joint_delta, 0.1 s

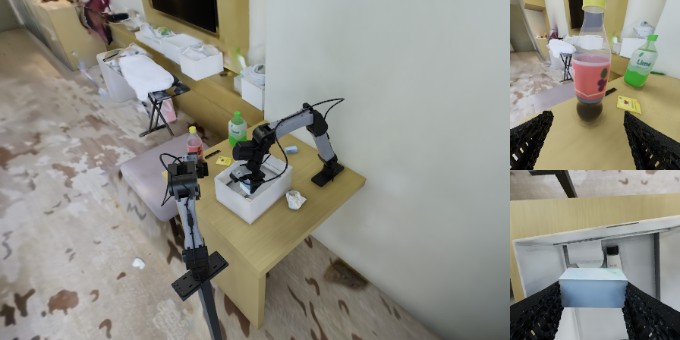R joints 74 117 107 -63 -4 -12, 117 49 139, 2 31 -95, 100 -8 -1, 64. L joints -31 113 46 59 7 2, 428 116 120, 77 -62 -15, -63 -78 0, 93. Camera -546 628 1040, 54 -51 -67, -68 -73 0

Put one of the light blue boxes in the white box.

R502513520528467450497 L500500500500500500501
